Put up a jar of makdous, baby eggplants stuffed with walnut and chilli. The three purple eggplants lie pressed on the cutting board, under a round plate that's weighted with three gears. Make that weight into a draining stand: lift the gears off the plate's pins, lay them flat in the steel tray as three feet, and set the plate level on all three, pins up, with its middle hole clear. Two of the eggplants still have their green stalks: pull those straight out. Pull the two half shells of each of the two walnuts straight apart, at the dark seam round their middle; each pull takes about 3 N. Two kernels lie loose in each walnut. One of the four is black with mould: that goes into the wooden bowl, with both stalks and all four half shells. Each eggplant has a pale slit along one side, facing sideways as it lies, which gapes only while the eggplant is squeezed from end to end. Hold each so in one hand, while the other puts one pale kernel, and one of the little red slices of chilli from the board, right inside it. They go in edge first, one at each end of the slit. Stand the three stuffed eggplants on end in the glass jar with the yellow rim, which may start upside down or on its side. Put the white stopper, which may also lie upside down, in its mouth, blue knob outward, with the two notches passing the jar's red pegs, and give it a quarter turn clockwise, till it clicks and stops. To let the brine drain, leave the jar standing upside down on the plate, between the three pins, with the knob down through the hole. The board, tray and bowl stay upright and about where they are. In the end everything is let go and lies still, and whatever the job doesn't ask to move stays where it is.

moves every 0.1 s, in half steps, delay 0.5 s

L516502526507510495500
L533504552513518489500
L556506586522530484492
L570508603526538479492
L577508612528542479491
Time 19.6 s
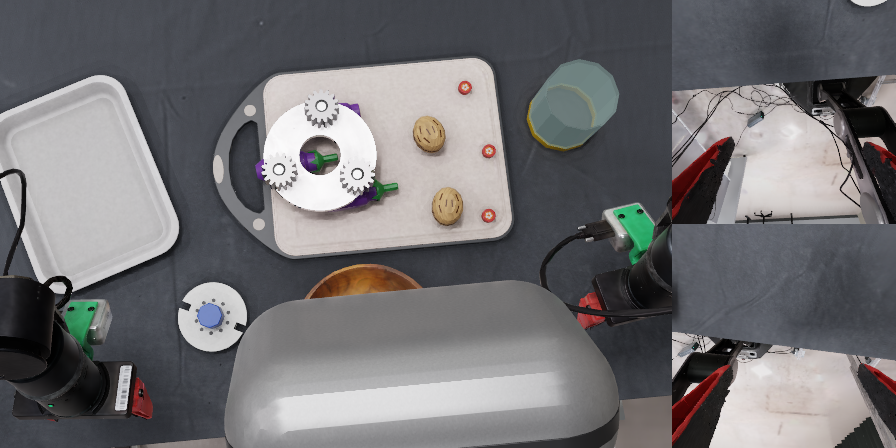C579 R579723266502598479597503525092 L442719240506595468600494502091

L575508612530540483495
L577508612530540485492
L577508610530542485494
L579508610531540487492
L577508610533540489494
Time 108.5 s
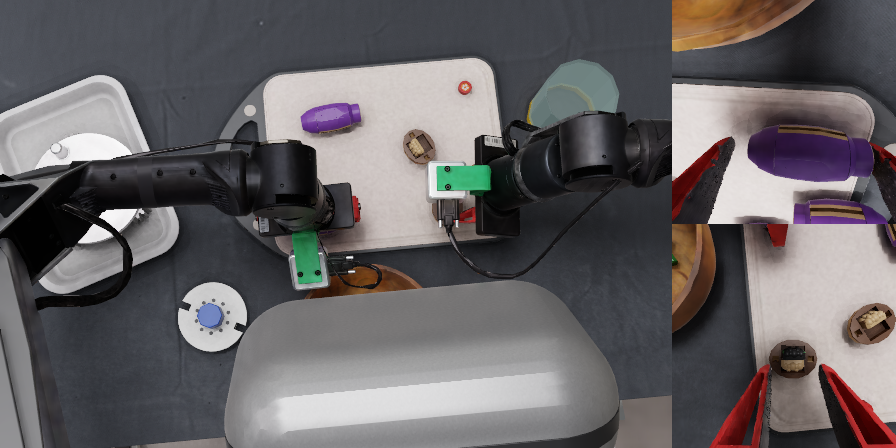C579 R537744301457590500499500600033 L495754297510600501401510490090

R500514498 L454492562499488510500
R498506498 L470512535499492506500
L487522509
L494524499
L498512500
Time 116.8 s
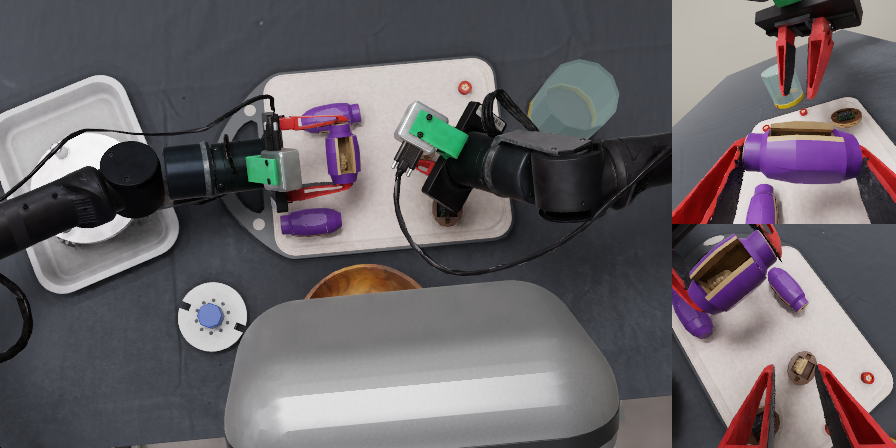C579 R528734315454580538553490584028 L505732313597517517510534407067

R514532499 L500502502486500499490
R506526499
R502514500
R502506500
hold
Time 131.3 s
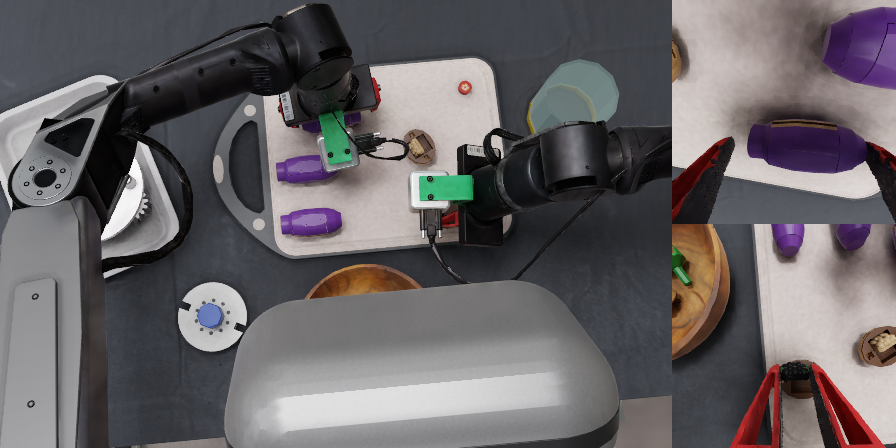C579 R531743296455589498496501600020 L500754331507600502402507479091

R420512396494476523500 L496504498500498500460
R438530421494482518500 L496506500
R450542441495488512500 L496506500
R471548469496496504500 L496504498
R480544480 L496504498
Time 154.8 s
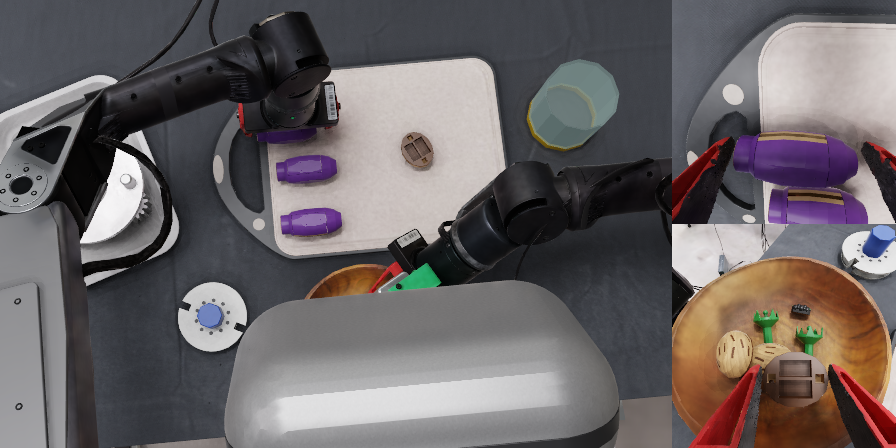C579 R516747268443571459442500581052 L486755326494600498599506512091

R499496506
R500496504
hold
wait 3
R506478505
R513456509
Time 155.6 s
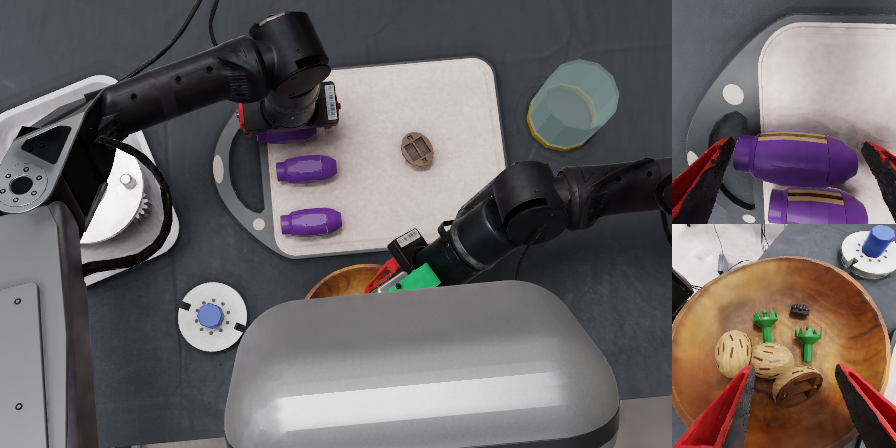C579 R516747268443571459442500581058 L486755326494600498599506512091

R519448532
R525456553502502496500
R525480591507504493500
R524500619509504489500
R525510635509506487500
R521508633509506489500
R516506626509504491500
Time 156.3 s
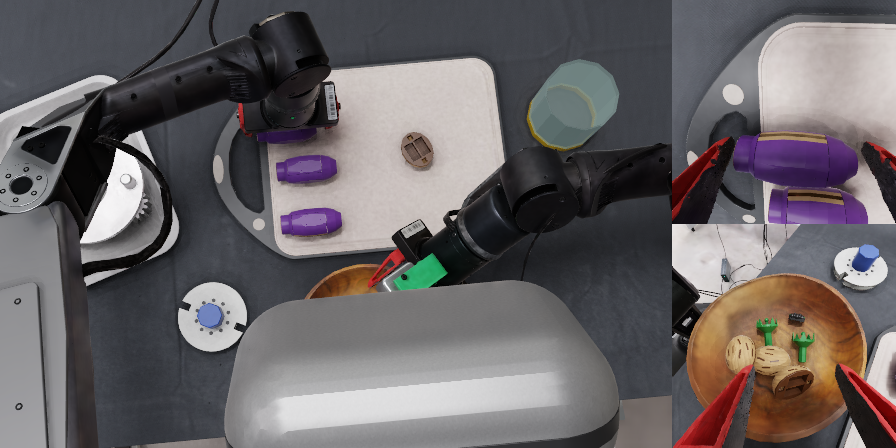C579 R517739271443570458441500581058 L486755326494600498599506512091

R514506624509504491500
R510506605507504491500
R505506587505502492500
R499514548
R496524520
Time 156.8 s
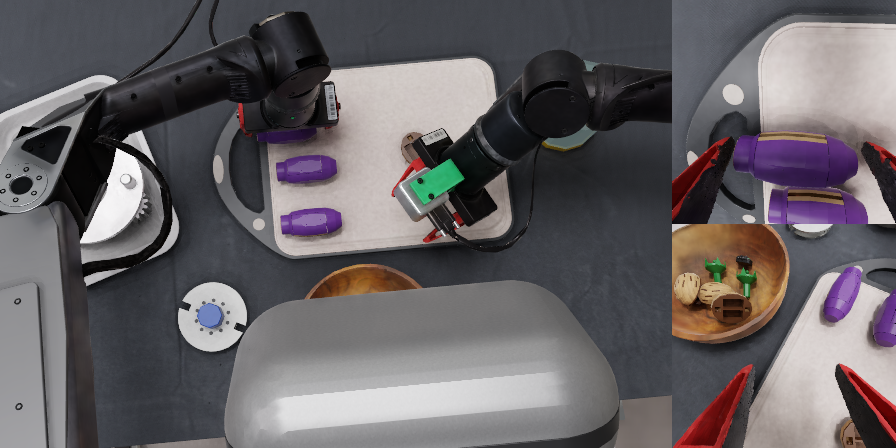C579 R524740299448578464444500583058 L486755326494600498599506512091

R496526500
R498526496
R499518494
R501510494
R501506494
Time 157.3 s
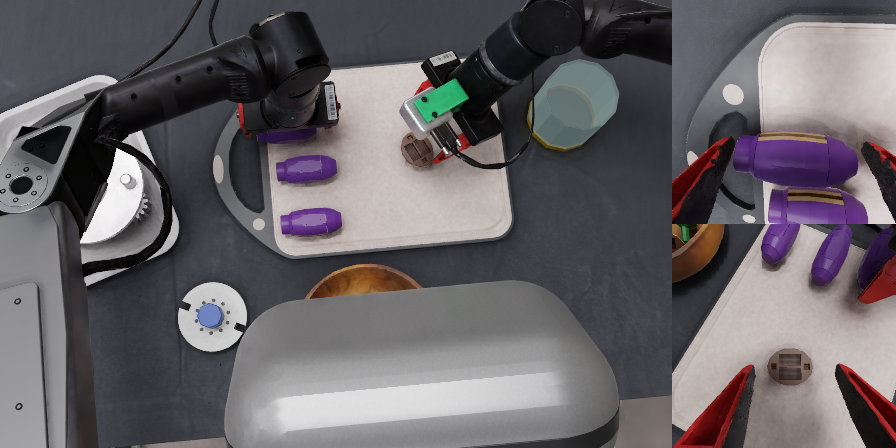C579 R527742321452582470446499584058 L486755326494600498599506512091

R500506496
R500506496
R500506496
R500504496
hold
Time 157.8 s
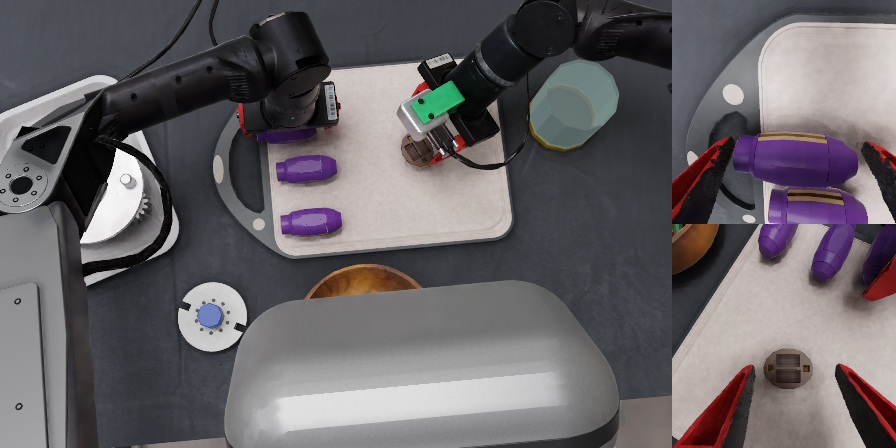C579 R527745321452582469445499584058 L486755326494600498599506512091

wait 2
R498518496500502500500
R497538492500504500500
R497546490
R499542492
R498524498500502500468
R498510500500502500468
R500502500500500500480
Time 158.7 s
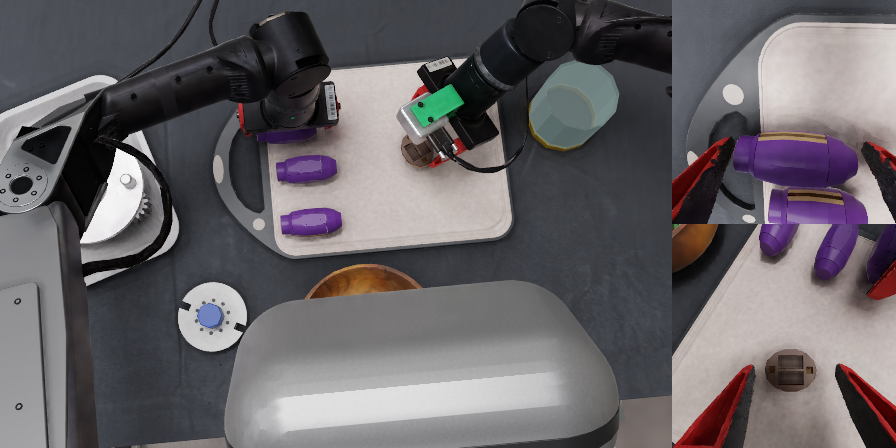C579 R527748320452582469446499584058 L486755326494600498599506512091

R500502500500500500481
R500502500500500500481
R500502500500500500481
R498476496
R497452492
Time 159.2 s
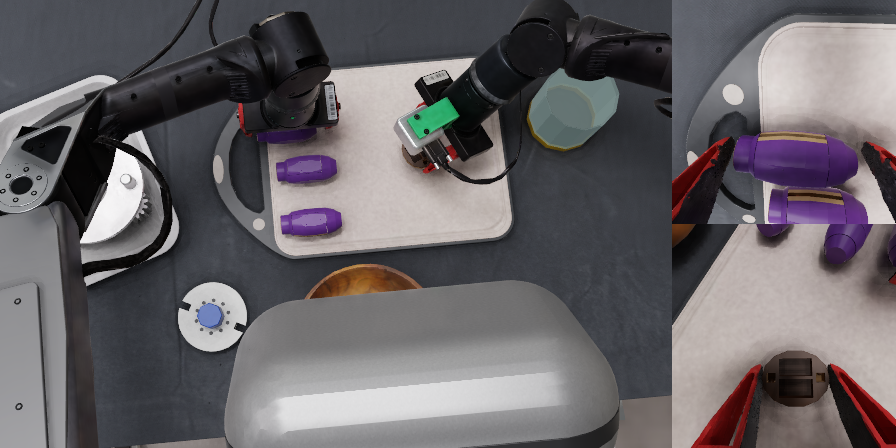C579 R526754319452582469447500585046 L486755326494600498599506512091

R485442452500498504490
R480444424499498506490
R474452397497496508490
R471456387497496508490
R470464378495496508490
R468472374495494510490
R467484372495494510490
R465492368493494509490
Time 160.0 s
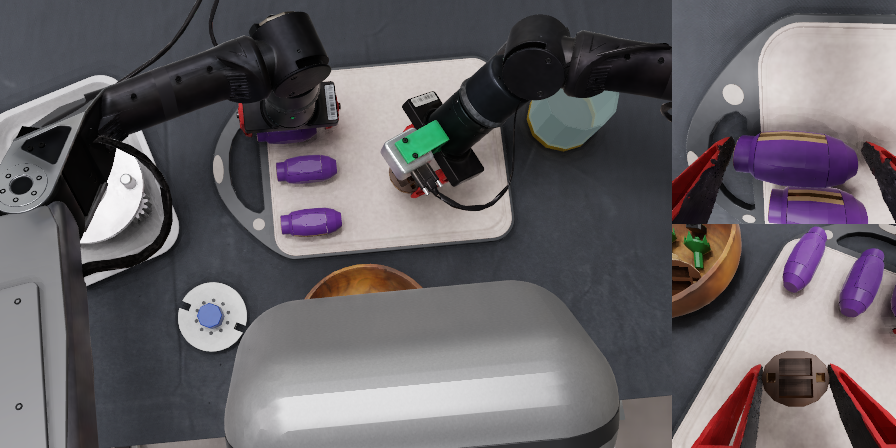C579 R521744307450580467446500584046 L486755326494600498599506512091

R463498368493494509490
R461500367493492509490
R467518392493492507490
R472534419493494505490
R481544452
